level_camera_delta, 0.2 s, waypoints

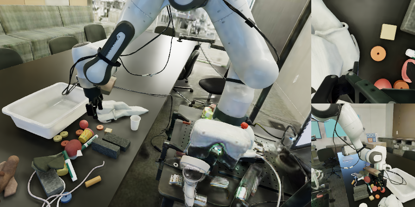R -207 547 728, 15 99 4, -6 4 -100, 74. Camera 644, 8 52 85, 99 -16 0

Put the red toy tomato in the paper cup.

R464514493498505510501
